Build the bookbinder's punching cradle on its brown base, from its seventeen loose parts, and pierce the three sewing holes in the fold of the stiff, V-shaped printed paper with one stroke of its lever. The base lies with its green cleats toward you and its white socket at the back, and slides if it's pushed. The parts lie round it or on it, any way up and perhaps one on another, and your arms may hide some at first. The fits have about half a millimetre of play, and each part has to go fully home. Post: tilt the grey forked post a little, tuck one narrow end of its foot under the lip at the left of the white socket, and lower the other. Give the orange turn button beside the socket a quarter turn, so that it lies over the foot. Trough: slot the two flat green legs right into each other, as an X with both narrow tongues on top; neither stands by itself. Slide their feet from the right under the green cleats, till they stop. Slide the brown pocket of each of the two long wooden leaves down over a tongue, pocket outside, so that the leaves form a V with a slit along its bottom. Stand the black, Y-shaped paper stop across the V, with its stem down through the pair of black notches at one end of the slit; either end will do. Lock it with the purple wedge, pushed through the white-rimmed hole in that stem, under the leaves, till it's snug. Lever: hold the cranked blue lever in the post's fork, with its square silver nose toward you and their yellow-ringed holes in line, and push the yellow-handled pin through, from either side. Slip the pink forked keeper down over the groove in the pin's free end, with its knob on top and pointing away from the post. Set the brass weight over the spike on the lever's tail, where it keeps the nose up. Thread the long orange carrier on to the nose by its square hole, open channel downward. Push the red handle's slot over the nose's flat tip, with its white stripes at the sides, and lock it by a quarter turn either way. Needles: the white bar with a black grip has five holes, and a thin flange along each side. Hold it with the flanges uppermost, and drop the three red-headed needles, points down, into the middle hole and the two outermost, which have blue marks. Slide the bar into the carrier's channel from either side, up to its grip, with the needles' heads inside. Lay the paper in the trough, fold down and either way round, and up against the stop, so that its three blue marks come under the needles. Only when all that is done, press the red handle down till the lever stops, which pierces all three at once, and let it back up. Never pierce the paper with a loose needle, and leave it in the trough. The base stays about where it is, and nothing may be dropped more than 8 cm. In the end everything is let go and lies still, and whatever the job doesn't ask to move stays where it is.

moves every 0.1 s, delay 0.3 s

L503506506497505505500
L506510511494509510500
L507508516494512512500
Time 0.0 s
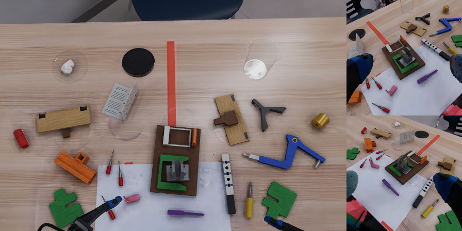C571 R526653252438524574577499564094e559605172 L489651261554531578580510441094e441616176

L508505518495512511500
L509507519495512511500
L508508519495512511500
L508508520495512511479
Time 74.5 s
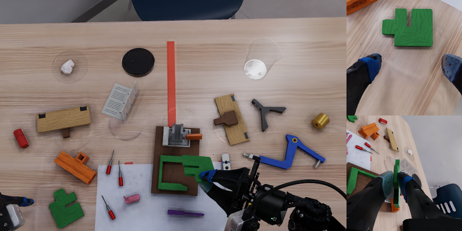C571 R509667278409515539515426566006e577626219 L431698262561572534549500413074e414615220

L508508502
L508507503
L506505502
L506505502
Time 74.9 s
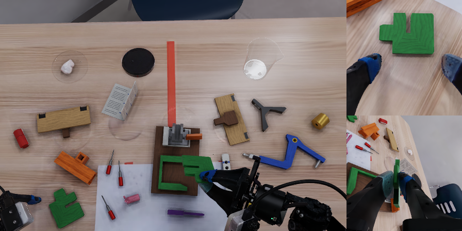C571 R509667278409515539515426566006e577626219 L434700263561571534549500413074e416618221

L506506501e503502508
L506505501e502501508
L504502501
L502500503
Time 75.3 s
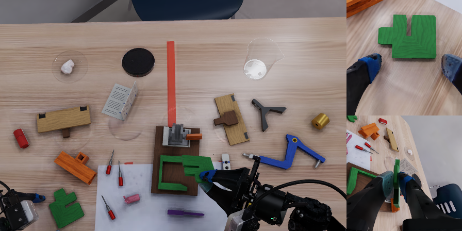C571 R509667278409515539515426566006e577626219 L435702264561571534549500413074e417619222

L502500501500500499473
L502501500500500499473
L502501500500501500485
L502500499500501500490
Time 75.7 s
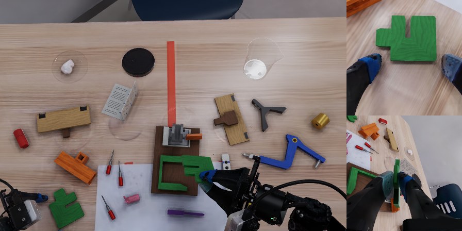C571 R509667278409515539515426566006e577626219 L435702264561572534548500412068e417619224

L502500499500500499490
L501500499500500500490
hold
hold
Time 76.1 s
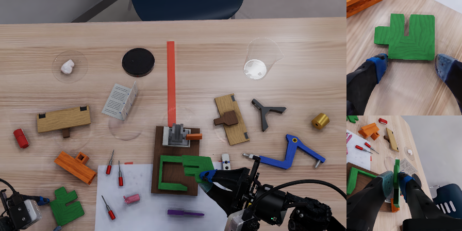C571 R509667278409516539515426566006e577626219 L436702264561571534548500413058e417619224

hold
hold
R493504493501496496495 L500487501
R486507486503491492495 L502474500501500500490
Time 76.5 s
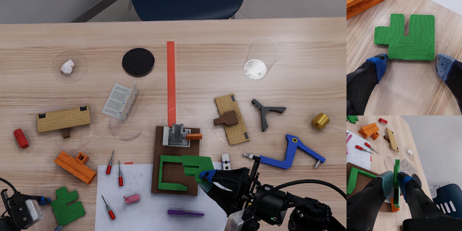C571 R509667278409516539515426566006e577626220 L436702264561571534548500412058e416618223

R481507483505488491495 L510471500508502502490
R481507484505489491495 L518476498514504505490
R481508484505489491495 L527482495515506505490
R481507483505489491495 L530486494516506505490
R487502491503494495495 L529487495516505506490
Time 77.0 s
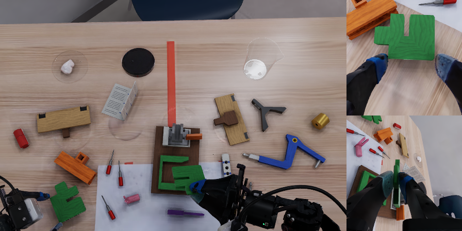C571 R504670272407524528499422563006e577626220 L439694266560570539547509412058e412612220

R494499498 L530488494516505505490
R499499502 L531487495516506505490
L532488496516505505490
L533487497516505504490
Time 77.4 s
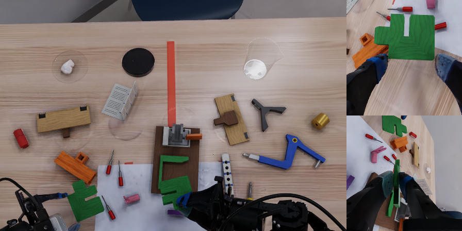C571 R499673267407532519484420558006e576626222 L452688266557563553537538415058e410608216

L534488497516505503490
L533488497516505503490
L530489498515504503490
L521492498509502502490
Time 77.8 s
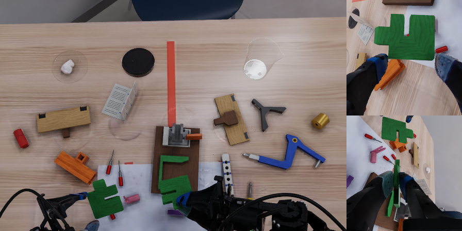C571 R499673267407532519484420558006e576626222 L462683267555554563525562425058e411610215

L518493499507502501490
L516494499508502501490
L515494499507502501490e506509491
L513496499505502501490e506508491
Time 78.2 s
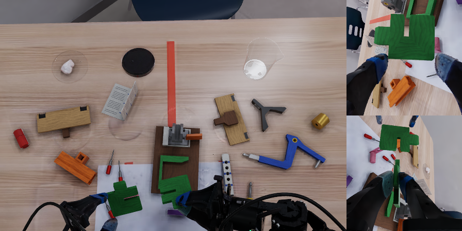C571 R499673267407532519484420558006e576626222 L470680267556547569519573435058e413613214

L507498499
L507500498
L507499501501500500490
L507498501
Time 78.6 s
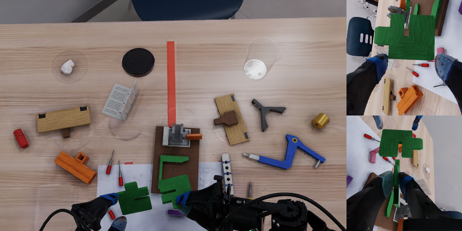C571 R499673267407532519484420558006e576626222 L475679266557542571515579441058e415616212

L508499501
L509500501
L507499501
L504499501e503503494
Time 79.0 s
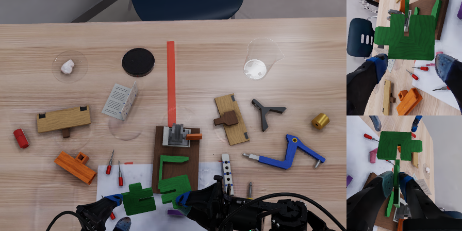C571 R499673267407532519484420558006e576626222 L477679266557541571515580442058e415617212

L502499501e502502494
hold
L502500498
hold
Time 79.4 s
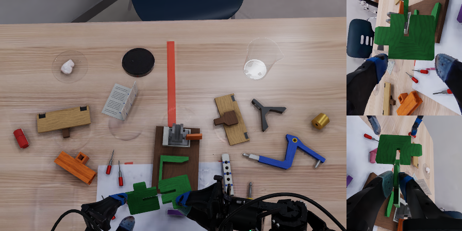C571 R499673267407532519484420558006e576626222 L479678267556541572515580442058e416618211

hold
hold
hold
hold
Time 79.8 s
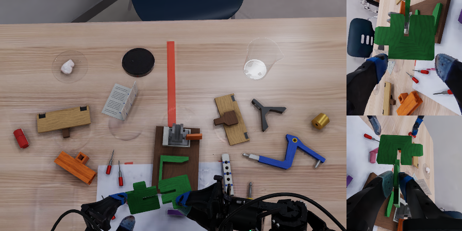C571 R499673267407532519484420558006e576626222 L479678267557541571515580442058e417618210

hold
L503500499
L506499499501498499490
L510499500
L512500501
L512499502
L511499502
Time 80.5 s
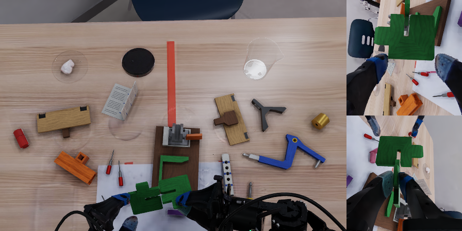C571 R499673267407532519484420558006e576626222 L481678267556540572516580443058e417619210

L510499502
L510499502
L509500502
L509500502
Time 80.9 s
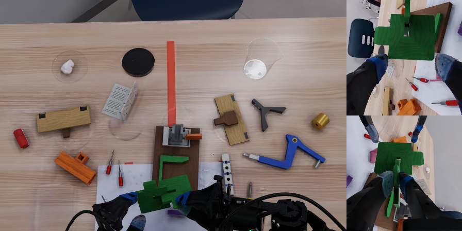C571 R499673267407532519484420558006e576626222 L484678267556540573517580443058e419622210

L506500501
L506500501
L506500501
L507500502
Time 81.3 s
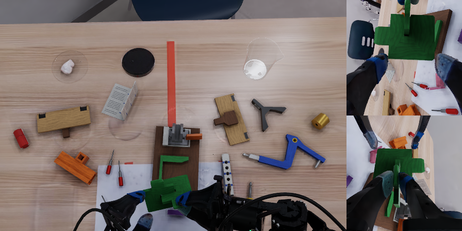C571 R499673267407532519484420558006e576626222 L488678268556540572517580443058e421623210

L504500501
L502500500
hold
hold
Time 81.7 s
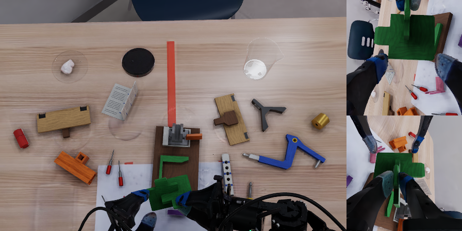C571 R499673267407532519484420558006e576626222 L489678269556540573517580443058e422625210

L503501500499501501490
L506502501
L508501502
L508500502
L508500502
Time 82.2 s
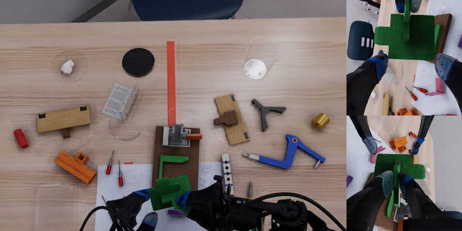C571 R499673267407532519484420558006e576626222 L491678269556541572516580442058e423625210

L508500502499500499490
L505500502
L505500502
L506501502
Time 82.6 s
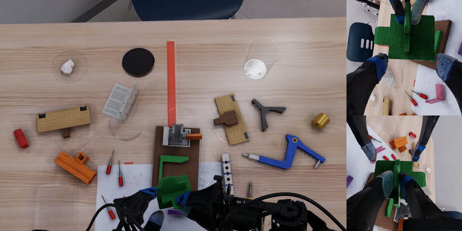C571 R499673267407532519484420558006e576626222 L494678270556541572516580442058e424627211

L505500501
L503500501
hold
hold
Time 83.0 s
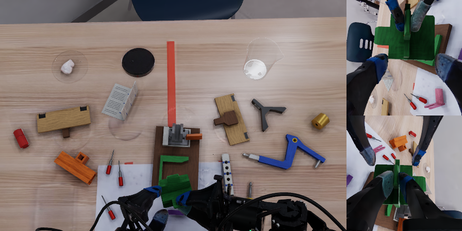C571 R499673267407532519484420558006e576626222 L495678270556541572517579441058e425628211

hold
L501500500500501500514
L501500500500500500511
L500500500500500500507
hold
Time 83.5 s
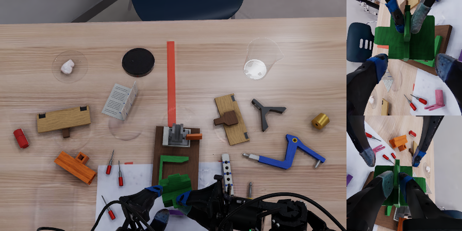C571 R499673267407533519484420558006e576626222 L496678270556541572517579441061e426628211

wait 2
R511506508497505501495 L492495492
R522513516495511501495 L485489484500499499500
R520512515496509499495 L487492486
R520512514495509500495 L483496492496501496500
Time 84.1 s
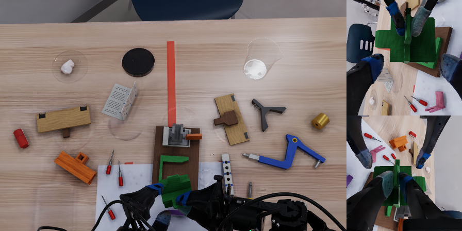C571 R500673268407532519486421560006e576626222 L496677270557541572517580442068e425627211

R524514517494512501495 L479494497494502491500
R524515517495511499495 L477494501496501493500
R519512514496509500495 L474496505495501492500
R518511515496510501495 L471496507492501488500
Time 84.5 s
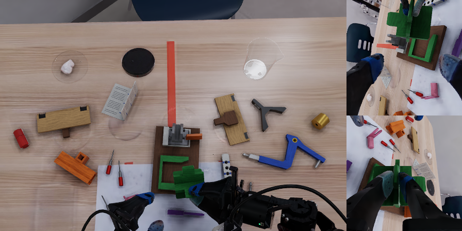C571 R507677274410533529494425565006e576627222 L492674266560540570521576438068e420623210

R513512512497507500495 L466498510491502489500
R505510506499503499495 L466498510491503488500
R499507503 L467496511492502487500
R499507502 L466496511492501488500
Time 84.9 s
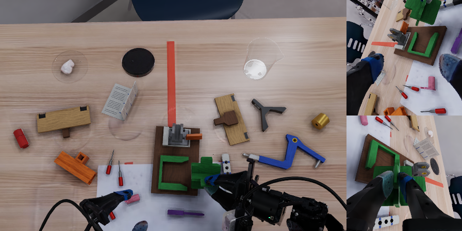C571 R514682279415535538502429571006e575628222 L483672266568535564533563430068e415616211

R499504501 L467495511491501487500
L467495512491501487500
L479497510496501493500
L481497510497500494500
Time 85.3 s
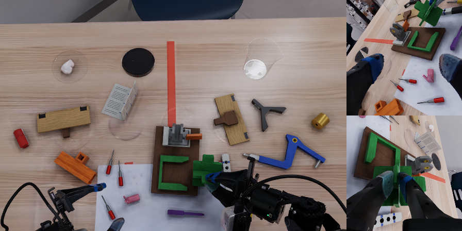C571 R514685280415536540504430571006e573629223 L470669268578527556543542420068e412612214

L482495508495501491500
L480497509495500492500
L488497507498499495500
L491497506498499495500
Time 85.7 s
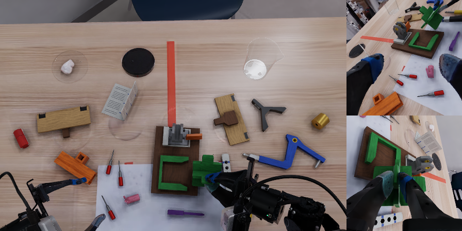C571 R514685280415535540504430571006e573629223 L463668270582522552545531416068e412612215

L492497505497500494500
L491498506498500495500
L492498504498500496500
L493499503498500496500
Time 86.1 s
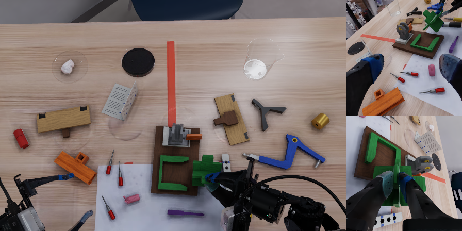C571 R514685280415535540504429571006e573629223 L458667272584517551548522415068e413613217

L493499503498501496500
L494499503498501496500
L496498504
L499499502
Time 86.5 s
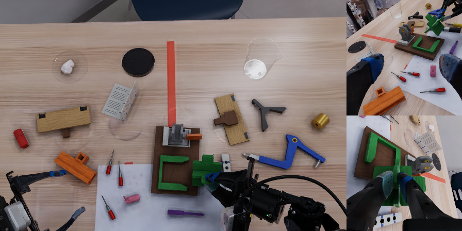C571 R514685280415535540504429571006e573629223 L455666273586513550548516414068e414615218

hold
hold
hold
R499503500
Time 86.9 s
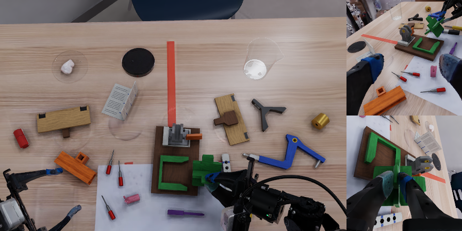C571 R514685280415535540504429571006e572629223 L454666273586512550549514414068e414615219

R498505500
R496507500
R496508499
R495507500
R495506500
R493502501
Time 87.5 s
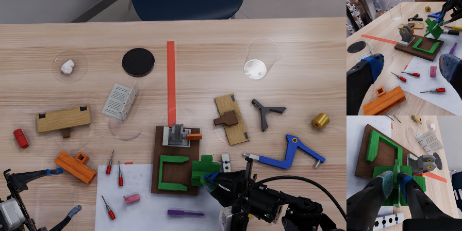C571 R513688281416536540504429570006e571630223 L454666273586511550548514414068e414616219

R492501500
R494501499
R494500500
R493500501
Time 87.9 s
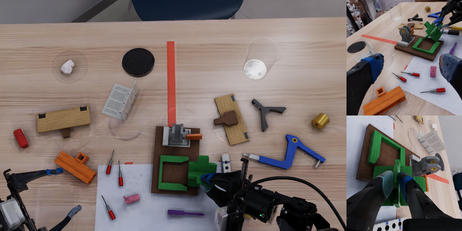C571 R511689281415535540504429571006e569632224 L454666273586511550548514414068e414616219

R493500500
R495500499
R495500499
R496500499
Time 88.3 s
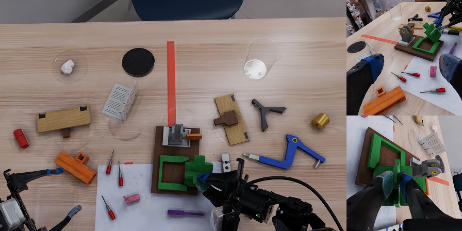C571 R510689281416535540504429570006e568632224 L454666273586511550548514414068e414616219

R496500499
R496500499
R496500499
R497500499
R498500499
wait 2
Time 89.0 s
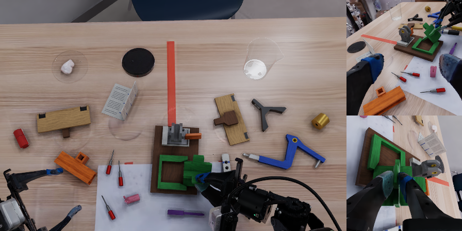C571 R509689281416535541504429570006e568632224 L454666273586511550548514414068e414616219

hold
R496500500
R492500501
R488500501
R487500501500499501495
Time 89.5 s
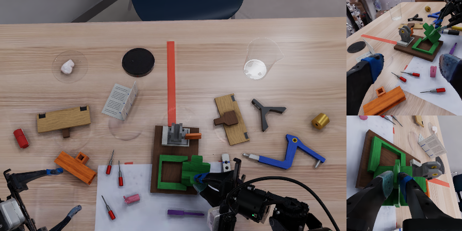C571 R508689281416535540504429570006e567633225 L454666273586511550548514414068e414616219

R488500501
R489500502
R491501502
R491500502
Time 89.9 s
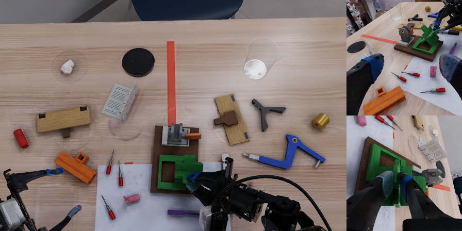C571 R503689281415534539504429571006e566633225 L454666273586511550548514414068e414616219

R495500501
R495500501
R494500501
R493500501
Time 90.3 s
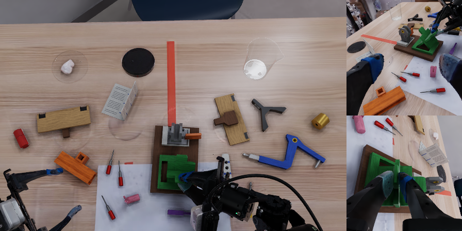C571 R500689281415535539504429571006e564634226 L454666273586511550548514414068e414616219

R493500501
R493500501
R495500501
R498500501
